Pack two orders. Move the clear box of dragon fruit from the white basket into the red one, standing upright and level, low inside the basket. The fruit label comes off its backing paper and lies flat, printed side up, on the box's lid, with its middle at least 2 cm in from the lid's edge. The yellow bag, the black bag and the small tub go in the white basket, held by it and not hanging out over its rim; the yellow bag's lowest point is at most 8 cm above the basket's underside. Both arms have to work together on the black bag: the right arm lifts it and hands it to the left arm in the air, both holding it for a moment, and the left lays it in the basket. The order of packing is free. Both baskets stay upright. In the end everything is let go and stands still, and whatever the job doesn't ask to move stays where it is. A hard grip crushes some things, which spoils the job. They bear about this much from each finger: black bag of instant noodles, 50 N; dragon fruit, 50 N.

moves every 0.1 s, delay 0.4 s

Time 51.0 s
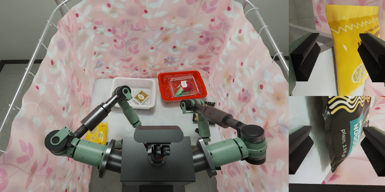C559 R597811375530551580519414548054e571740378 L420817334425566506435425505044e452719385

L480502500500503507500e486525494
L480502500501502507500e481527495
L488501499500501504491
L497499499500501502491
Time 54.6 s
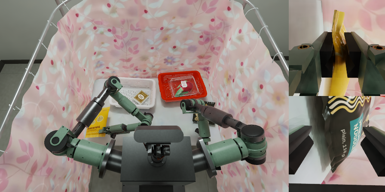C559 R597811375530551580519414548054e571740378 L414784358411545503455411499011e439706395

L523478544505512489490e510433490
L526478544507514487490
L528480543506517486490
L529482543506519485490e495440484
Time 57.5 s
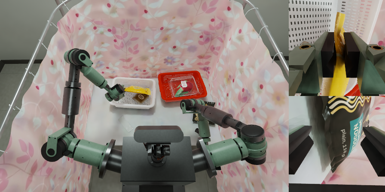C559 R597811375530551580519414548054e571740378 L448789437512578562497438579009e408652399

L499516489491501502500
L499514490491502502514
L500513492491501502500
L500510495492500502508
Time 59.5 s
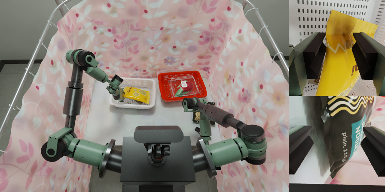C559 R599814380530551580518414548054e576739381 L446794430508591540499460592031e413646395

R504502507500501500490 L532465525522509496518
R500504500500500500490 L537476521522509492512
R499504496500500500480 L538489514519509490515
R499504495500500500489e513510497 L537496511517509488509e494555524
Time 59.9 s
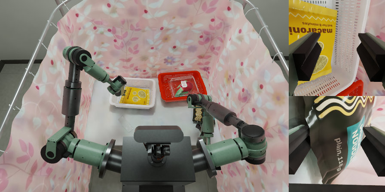C559 R601814386530552580519414548054e582737384 L454774441512576563507436576048e415640392

R498503496500500500488e515510497 L538501504515511488511e490556521
R500502497500500500495 L538502500513512488508
R500501499500500500484 L539502491510517491509
R500500500500500500487 L541500483508521493506
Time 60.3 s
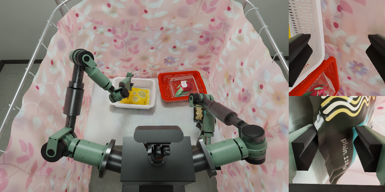C559 R600816385530552580519414548031e585737385 L472766449532550580504414551064e415653398

R500499500500500500492 L538500476504523497500
R500499500500500500495e507502500 L534500471502525500500e476502502
Re507502500 L526498477501520500500e476502502
L518499483500514500500
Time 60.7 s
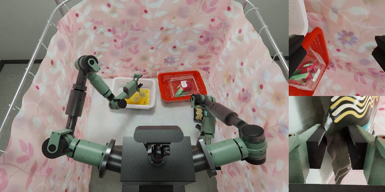C559 R601816385530552580519414548020e588740384 L489765445559530575501407537072e411669404

R499500500500500500506 L510500492501507500500
L503499499
L500500500
hold
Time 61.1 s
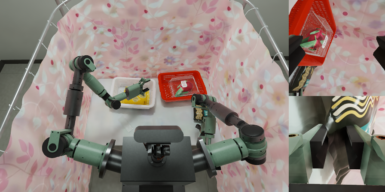C559 R601816385530552580518414548019e589740384 L501765434579529554512407534073e405671405

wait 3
R500496498500500500490
R499492497
R498487495500500500493
R498483493500500500494
R495479493498504498493
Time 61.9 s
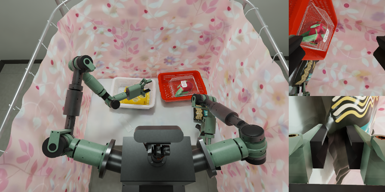C559 R600816385530551580519414548018e589740384 L502765434579529554512406533073e404671405

R492477493497509497493
R487472495496515496490
R483470495493519494490
R481468496492523493490
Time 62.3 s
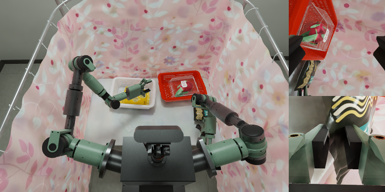C559 R599809381533553578519415549016e589739384 L502765434579529554512406533073e404671405

R480468495492525492490e479464512
R478466497493525491490e472457512
R477464499492525491490
R473463505495521493490
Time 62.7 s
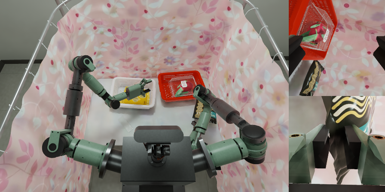C559 R592796379558555560525418551015e586731388 L502765434579529554512406533073e404671405

R471461511498516493490e470457503
R472464520503506495490e466451500
R470466528508497498490
R473471534511488500490
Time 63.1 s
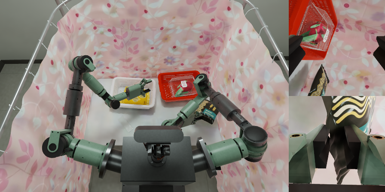C559 R584783379579552532533420550015e578718391 L502765434579529554512406533073e404671405

R475475538514481502490e478464494
R476480539514477503490e481463494
R475482540513475503490
R474488538511475504490
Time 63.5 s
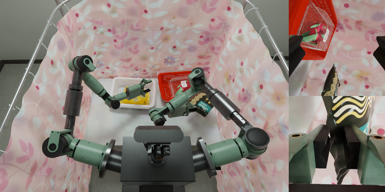C559 R571767391582545535529414542014e566700391 L502765434579529554512406533073e404671405

R473492536509474506494
R471497533505473506500
R470501531502473506500
R470506528499474507500
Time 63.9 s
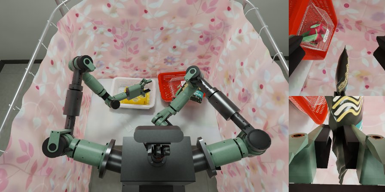C559 R560760408561539569520408534011e561688390 L502765434579529554512406533073e404671405

R469511525496474507491e530481512
R471512523495475506491e534482513
R473511522496476506504
R479508516497482505500
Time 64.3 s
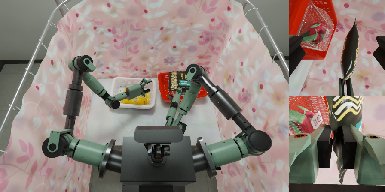C559 R548761420528539588514408537010e564680391 L502765434579529554512406533073e404671405

R486506512497487504500
R494502507499494502500e503486498
R499499502e492491496
hold
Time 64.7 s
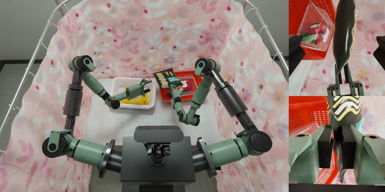C559 R535766430488546588506412547009e577672395 L502765434579529554512406533073e404671405

hold
hold
L505500503500500501500
L509500506501500502500
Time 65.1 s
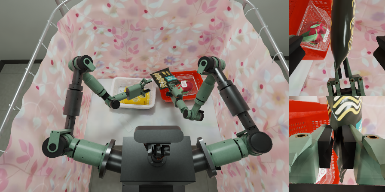C559 R534767432483547587505413548009e579668395 L502765434579529554512406533073e404671405

L515502510502500503500
L520503514502500504500
L522505514502500503496
L521506514e511509500
L519508513500500500495e506512501
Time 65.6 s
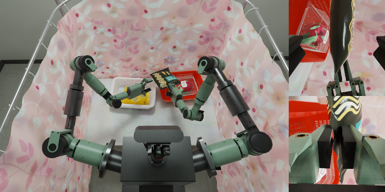C559 R534767432483547587505413548009e579668395 L505766437578530554514406531073e408671404

L518508513500500500495
L514507509500500500495
L510505506
L505503503500500500490
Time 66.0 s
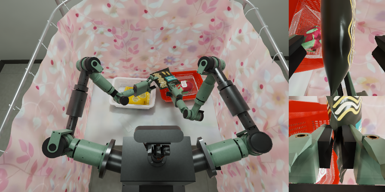C559 R534767432483547587505413548009e579668395 L514768443577531555517406529069e415672404

L502501501500500500490
L500501500499500500490
L500500500500500500490
L501500501500500500490
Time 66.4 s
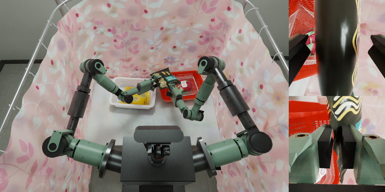C559 R534767432483547587505413548009e579668395 L519770446577531555517406529062e417675404

L501500501500500500490
L500500500500500500490
L501500500500500500490
L501500501500500500491
